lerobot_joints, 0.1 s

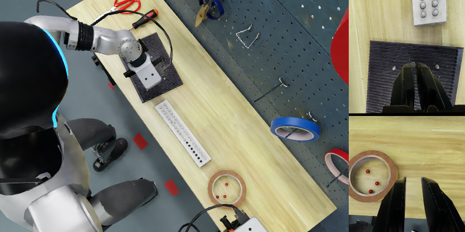R joints -6 -36 -20 9 16 36 33, 264 -324 102, 70 7 -71, 10 -99 -1, 17. L joints -45 50 -54 19 2 7 -43, 278 129 45, 20 -39 -90, -98 0 -22, 5. Camera 144 -193 873, 15 23 -96, 85 -53 0
{"right_j1.pos": -6.1, "right_j2.pos": -35.6, "right_j3.pos": -20.0, "right_j4.pos": 9.0, "right_j5.pos": 16.4, "right_j6.pos": 36.2, "right_j7.pos": 32.8, "right_grip.pos": 20, "left_j1.pos": -45.5, "left_j2.pos": 49.6, "left_j3.pos": -54.2, "left_j4.pos": 18.7, "left_j5.pos": 1.5, "left_j6.pos": 7.4, "left_j7.pos": -42.7, "left_grip.pos": 6}

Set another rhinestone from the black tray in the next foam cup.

{"right_j1.pos": -6.1, "right_j2.pos": -35.6, "right_j3.pos": -20.0, "right_j4.pos": 9.0, "right_j5.pos": 16.4, "right_j6.pos": 36.2, "right_j7.pos": 32.8, "right_grip.pos": 20, "left_j1.pos": -42.2, "left_j2.pos": 47.0, "left_j3.pos": -44.4, "left_j4.pos": 17.3, "left_j5.pos": -12.5, "left_j6.pos": 22.4, "left_j7.pos": -42.8, "left_grip.pos": 0}
